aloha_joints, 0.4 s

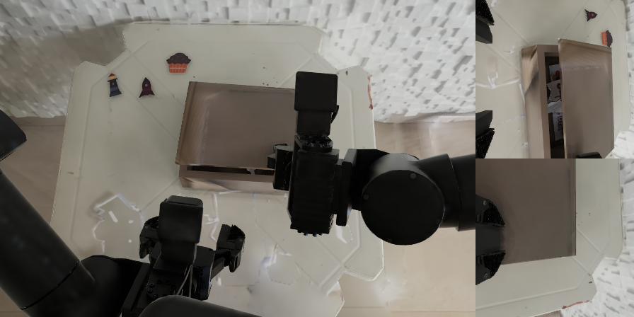R joints -106 -44 118 -139 -145 -17 -76, 395 -90 137, 48 -3 -88, -8 -100 -1, 0. L joints -108 22 -150 -157 104 -51 89, 284 66 119, 62 -8 -78, -14 -99 -1, 74. Camera 153 -4 843, 31 1 -95, 0 -100 -1
[-1.888, 0.392, -2.620, -2.735, 1.818, -0.898, 1.548, 0.90, -1.852, -0.764, 2.058, -2.418, -2.525, -0.304, -1.321, 0.00]

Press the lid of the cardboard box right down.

[-1.910, 0.358, -2.644, -2.739, 1.830, -0.942, 1.534, 0.91, -1.766, -0.724, 2.143, -2.404, -2.414, -0.382, -1.299, 0.00]
